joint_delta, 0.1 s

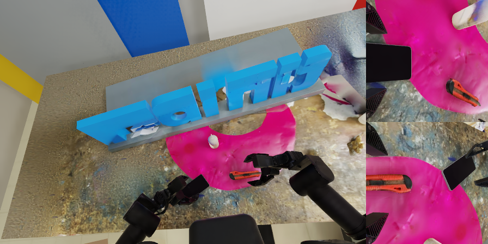R joints 0 -46 17 -126 5 33 73, 319 -115 64, -1 64 -77, 100 1 0, 90. L joints 25 51 -4 -150 14 62 -31, 277 150 44, 30 -50 -81, -86 -51 -1, 87. Camera 146 -40 1091, 42 19 -89, -5 -97 -23

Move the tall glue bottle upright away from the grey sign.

R500500500500500500500501 L457419462543495474575499
